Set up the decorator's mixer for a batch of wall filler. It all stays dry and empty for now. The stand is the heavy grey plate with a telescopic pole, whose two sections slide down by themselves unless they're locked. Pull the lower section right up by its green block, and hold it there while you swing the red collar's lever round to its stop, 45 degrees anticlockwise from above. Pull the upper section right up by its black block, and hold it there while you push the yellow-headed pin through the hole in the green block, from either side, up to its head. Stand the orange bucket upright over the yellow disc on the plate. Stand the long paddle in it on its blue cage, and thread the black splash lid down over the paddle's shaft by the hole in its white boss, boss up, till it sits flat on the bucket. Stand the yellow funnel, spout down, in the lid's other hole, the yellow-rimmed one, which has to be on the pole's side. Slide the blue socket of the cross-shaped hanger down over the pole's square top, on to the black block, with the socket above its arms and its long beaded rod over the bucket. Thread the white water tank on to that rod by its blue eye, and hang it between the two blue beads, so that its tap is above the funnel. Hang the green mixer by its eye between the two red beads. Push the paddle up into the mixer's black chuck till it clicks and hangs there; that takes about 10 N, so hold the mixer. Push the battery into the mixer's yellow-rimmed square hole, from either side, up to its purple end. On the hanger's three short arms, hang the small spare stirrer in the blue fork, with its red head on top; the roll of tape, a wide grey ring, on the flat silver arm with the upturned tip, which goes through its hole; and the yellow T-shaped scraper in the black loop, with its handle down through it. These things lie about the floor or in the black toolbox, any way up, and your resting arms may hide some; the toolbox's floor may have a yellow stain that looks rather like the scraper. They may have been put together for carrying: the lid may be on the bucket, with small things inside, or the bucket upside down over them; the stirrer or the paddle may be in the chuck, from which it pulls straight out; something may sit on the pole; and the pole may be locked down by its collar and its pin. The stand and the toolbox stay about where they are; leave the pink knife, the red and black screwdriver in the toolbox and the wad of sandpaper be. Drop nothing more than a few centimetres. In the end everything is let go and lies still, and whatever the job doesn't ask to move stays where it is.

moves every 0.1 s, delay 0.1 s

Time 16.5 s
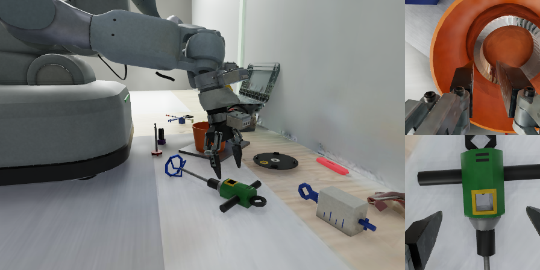C516 R518567389519597484434500425083e416478381 L508559484500599514506514401021e462463547

R502525495498499501491 L501523508
R501521498500499501491 L501519507
R501515498500500501494 L499515504e509494498
R502511497e510497490 L497514503e511492498
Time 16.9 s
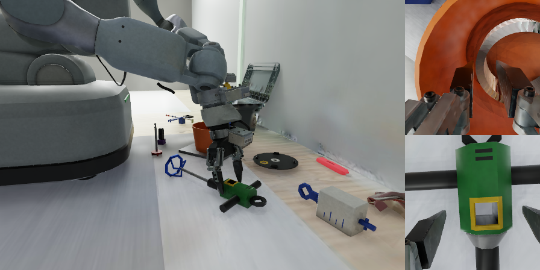C516 R519576387518597483434499424075e421477376 L508568486500599514506514401021e464461546

R502506500500500500460e507497490 L502507504502500499479
R501502499500499500460 L501503503501500499479
R500501501500500500460 L500500500500500500487
R499501501500500500460 L500500500500500500490
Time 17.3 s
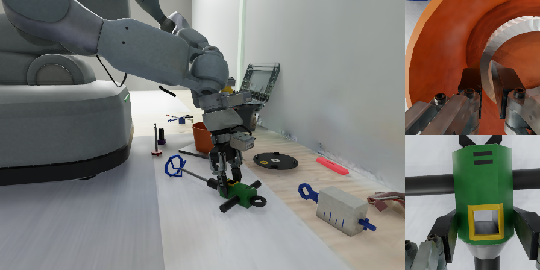C516 R519578387517597483434499425050e424476374 L508570486500599515506515401011e467459546

R499501501500500500460 L500500500500500500490
R499501501500500500460 L500501500500500500490
R499501501
R499501501
R499501501
R499500501
R499489501 L500491501
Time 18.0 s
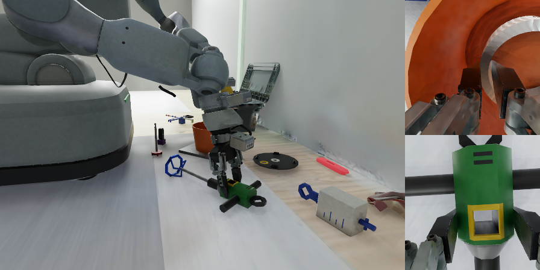C516 R519578387518597483434499425050e423476374 L508570486500599515506515401011e467459546

R499477501 L500481501
R503466501501499498490 L502471499498500499490
R505461501500499497490e495490483 L503466497495500499490e508479521
R503461510501495492490e486484477 L502458498493500499490e508473528
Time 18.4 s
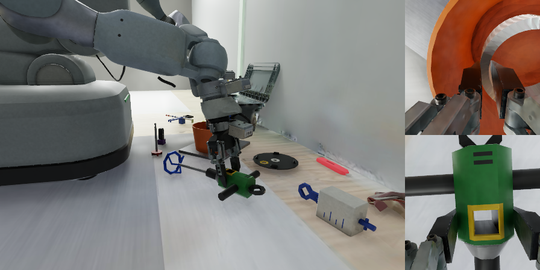C516 R518569387517597483434499424050e420474372 L507563486499599514506514401011e467456550

R503463521503490487490 L504452501492500498490
R496464533504487483490 L499449508493501498490
R496461538504485480490 L497448516495502499490
R493462544505484479490 L491459533497504499490e489461543
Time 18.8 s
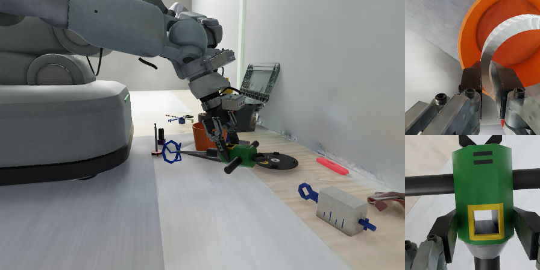C516 R520554396539591490447514416050e412466363 L506545489500600505505505400011e467446563

R493464545505484479490 L487469547498505498490e481457548
R491467548505484480490 L481493559500506499490
R492468548505484480490 L479510558499506500490
R492470549505484479490e483484496 L476526557499505501490
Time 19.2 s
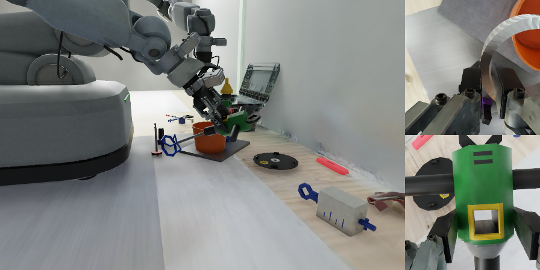C516 R520539414567574508475532409050e401456356 L502536509502600502498502400011e458433580

R492471548505485479490e486490500 L477535554500504501490
R491475546505485481490 L477542551500503502490e475491515
R493476544504485481490 L479545551500503502490e482491511
R495478538503487482490 L481545551501504501490
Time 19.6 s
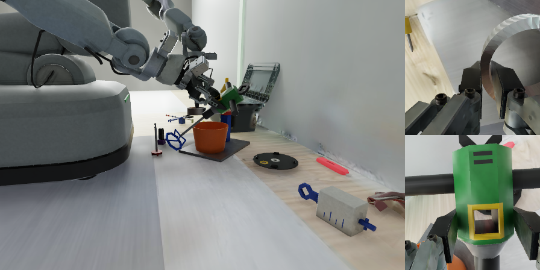C516 R518527433582550529507541409050e397452355 L495551529502600500491500400011e445429589

R496480534503489485490 L482544549500503501490
R498484525503491488490 L482538538500502502490
R499486520503493490490e500505505 L486530533501502501490e503497500
R500493510501497495490e498504505 L493516516e506496500
